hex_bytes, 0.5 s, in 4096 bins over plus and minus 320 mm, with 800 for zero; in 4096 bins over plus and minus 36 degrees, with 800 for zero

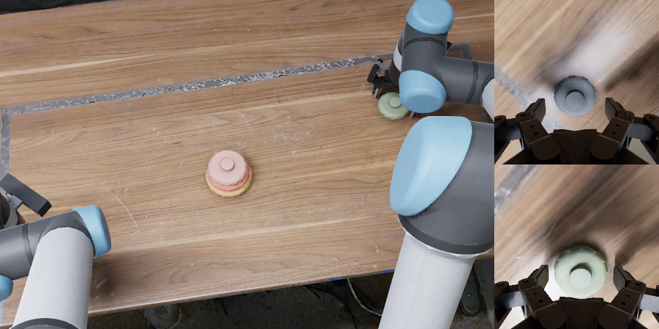R 317 1125 684, 0 100 0, 82 0 -57, 78. L -412 1098 344, 0 100 -1, 83 0 -56, 73. Camera 1146, 0 90 43, 100 0 0

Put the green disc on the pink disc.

8018008038008008003A5800800800800800800234
